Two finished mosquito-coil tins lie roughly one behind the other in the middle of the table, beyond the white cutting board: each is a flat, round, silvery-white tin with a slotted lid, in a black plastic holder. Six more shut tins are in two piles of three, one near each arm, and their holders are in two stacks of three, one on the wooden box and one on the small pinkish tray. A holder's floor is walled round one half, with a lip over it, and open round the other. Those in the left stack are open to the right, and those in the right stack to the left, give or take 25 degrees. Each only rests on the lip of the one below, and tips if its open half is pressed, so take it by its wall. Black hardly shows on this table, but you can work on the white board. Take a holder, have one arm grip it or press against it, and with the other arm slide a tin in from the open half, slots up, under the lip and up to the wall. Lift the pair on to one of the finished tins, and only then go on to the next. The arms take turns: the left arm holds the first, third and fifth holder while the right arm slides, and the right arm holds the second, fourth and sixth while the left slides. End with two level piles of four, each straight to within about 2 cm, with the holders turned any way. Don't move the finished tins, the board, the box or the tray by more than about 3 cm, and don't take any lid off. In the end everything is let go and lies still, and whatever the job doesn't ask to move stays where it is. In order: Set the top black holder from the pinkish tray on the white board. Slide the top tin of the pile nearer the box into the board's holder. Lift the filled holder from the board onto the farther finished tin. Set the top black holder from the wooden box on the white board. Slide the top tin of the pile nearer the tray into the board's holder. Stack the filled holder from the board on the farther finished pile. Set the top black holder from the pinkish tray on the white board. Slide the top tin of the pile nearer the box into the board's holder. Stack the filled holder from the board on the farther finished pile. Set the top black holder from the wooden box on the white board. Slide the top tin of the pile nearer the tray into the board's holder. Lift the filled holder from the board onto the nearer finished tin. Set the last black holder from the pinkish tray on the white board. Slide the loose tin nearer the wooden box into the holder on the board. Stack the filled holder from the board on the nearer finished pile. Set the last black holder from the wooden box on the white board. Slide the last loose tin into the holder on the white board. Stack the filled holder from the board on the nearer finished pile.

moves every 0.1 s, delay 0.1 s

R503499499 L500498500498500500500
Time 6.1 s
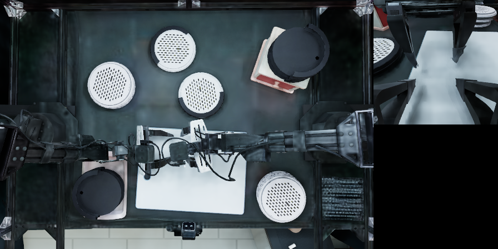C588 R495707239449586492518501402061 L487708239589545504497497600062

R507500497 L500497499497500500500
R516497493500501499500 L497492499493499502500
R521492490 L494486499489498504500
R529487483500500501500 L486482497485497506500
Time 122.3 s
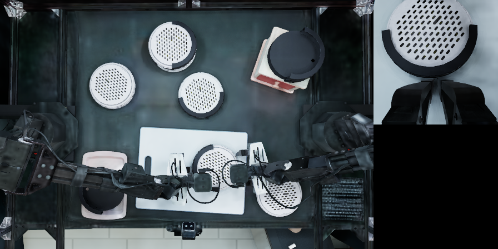C588 R540714223459591497511502401051 L501712218544590502494500600003

R482490499499501503500 L503501508
R482489499499501504500 L504498511
R481487498499501504500 L505495513
R481486499499501504500 L506494512
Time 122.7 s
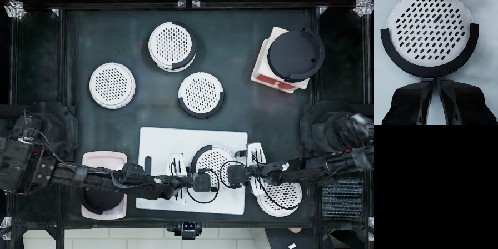C588 R539714223460592498511502401051 L500712218542591502495500600003

R482487499498501504500 L507494512
R483488498498501505500 L508494512
R484488498498501505500 L509494512
R485489499498501505500 L509493512
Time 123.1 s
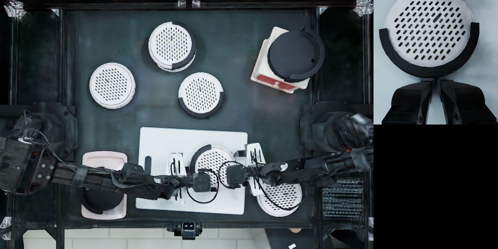C588 R538713223461592498511503401051 L500712218541591503495499600003

R484488498498501505500 L509493512
R484488498498501505500 L509493512
R485489498498501504500 L509493512
R485488498498501505500 L509493512
R484486500498501504500 L510491514
R483482501498501505500 L510489516
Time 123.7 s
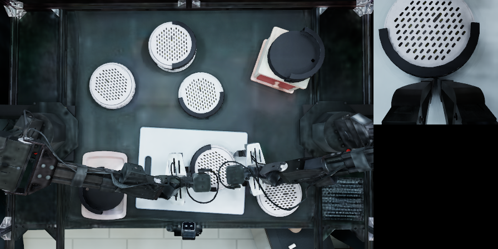C588 R538713223461592499511503401051 L500712218541591503495499600003

R481471509498501505500 L509479524
R478460517498501505500 L508470532500499497500
R474447529497502506500 L502456543499499497500
R470439537496504507500 L497448552499499497500
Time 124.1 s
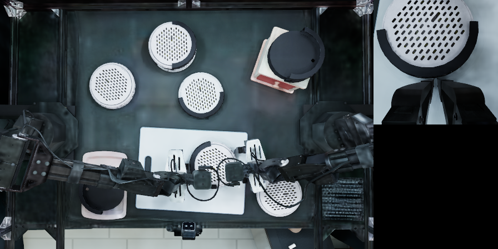C588 R537709228463593499513504401052 L499708222540592502497499600003

R467437544496505508500 L493446560499498496500
R466438548497506508500 L491450562500497496500
R466448545497505508500 L492461559500497496500
R467457542498504509500 L492472553500498496500
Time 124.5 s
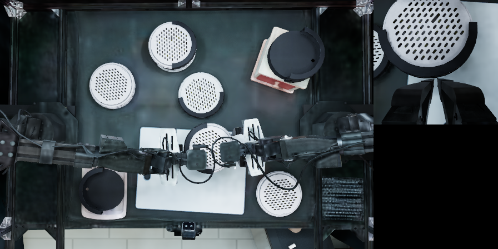C588 R533695243464593499511503401052 L494693238540592501499500600003

R469464533498504510500 L495481542500499496500
R469470533499503509500 L494488542500499496500
R467475535499503509500 L494492542500500496500
R469478531499503509500 L496494537500499496500
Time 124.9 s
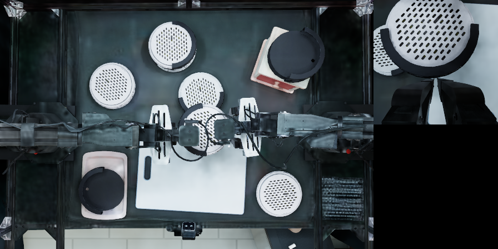C588 R529690255464593499507502400052 L490687252540592501499500600003

R469480532499503508500 L495496537500499497500
R468480533500501508500 L495496537500500497500
R470480529500501508500 L496496532500500496500
R469480529500502509500 L496496533499500496500
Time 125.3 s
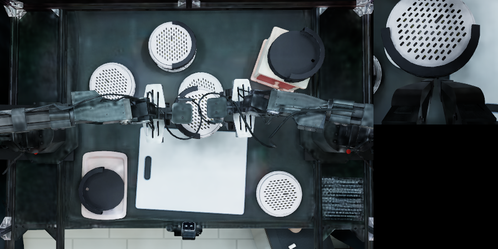C588 R525690267464593500505502400052 L486687265540592501499499600003

R467480531500501509500 L495497534499501496500
R469481527500501508500 L497497529500500496500
R467479528500501509500 L497496530500500496500
R466480528500500508500 L496497530499501497500
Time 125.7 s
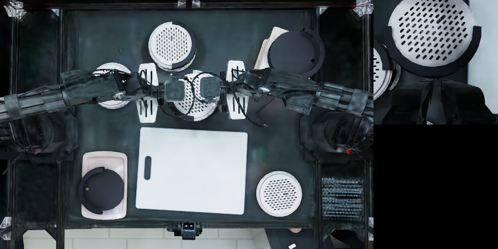C588 R521690279464593501502502400052 L482687278540592501500499600003

R468479524500500509500 L497497525499501497500
R467478525501500509500 L499496526499501496500
R466480528501499508500 L499497529499502497500
R468480524501500508500 L501498524498501497500
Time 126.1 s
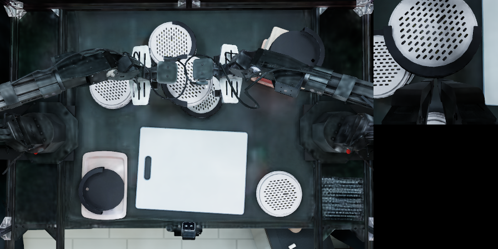C588 R516690290464593501501501400052 L477687289540592501501499600003

R468480525501500508500 L503497526499501497500
R466480527501499508500 L504497528499502497500
R468479523501499508500 L506497523499501496500
R467478521501499508500 L506497522498501496500
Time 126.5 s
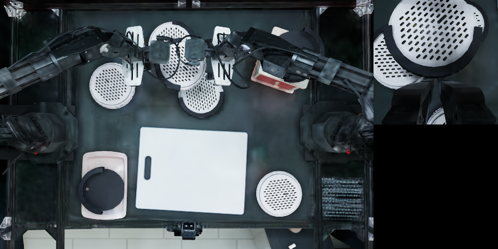C588 R512690301464593502499501400052 L473687302540592501502498600003

R467479520501499508500 L508497520498502496500
R467478518501499508500 L509497519498502496500
R468481512501498509500 L512500512498502495500
R470484507501498509500 L514502505498503495500
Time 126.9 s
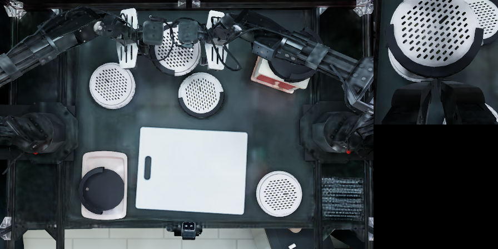C588 R508690311464593502497501400052 L469688313540592501501498600003

R472484502501498509500 L516503501498503495500
R473482500501498509500 L517503498498503495500
R472482499502498509500 L518501497498502495500
R473480496502497509500 L519499495499502495500
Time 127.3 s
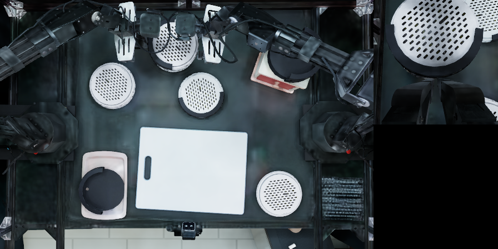C588 R506693316464593502497500400052 L467690317540591500502499600003

R474480495502497509500 L519500493499502495500
R474481495502497509500 L520501493499503495500
R472482495502498510500 L520503493498503495500
R473481495502498509500 L519502492498503496500
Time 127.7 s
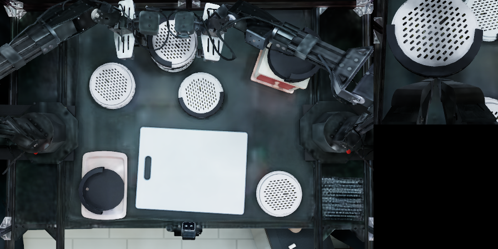C588 R506694318463593501497500400052 L467691319541591501502498600003

R473478493502497509500 L520500490498502496500
R475476492502497509500 L521498488499502496500
R475476490502497509500 L521497488499502496500
R474475489502497509500 L521497487498503496500
